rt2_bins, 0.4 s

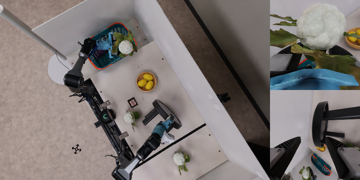R 363 -174 432, 62 16 -77, -75 -16 -64, 80. L 382 388 378, 83 -36 -43, -51 -81 -30, 58. Camera 226 -17 1597, 6 9 -99, 86 -51 0

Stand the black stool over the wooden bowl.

0 128 128 128 128 128 128 42 128 128 128 128 128 128 208
